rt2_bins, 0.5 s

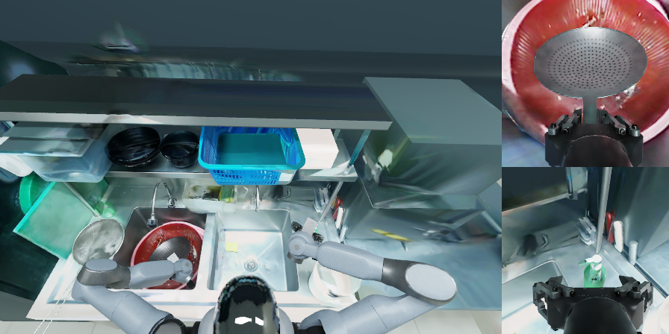R 441 -292 543, 57 -35 -74, -51 -86 0, 102. L 350 374 161, 24 26 -94, 71 -70 -1, 29. Camera -42 4 1516, 67 -1 -74, 1 -100 3

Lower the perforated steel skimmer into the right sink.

0 128 128 128 128 128 128 0 128 141 192 140 114 84 255
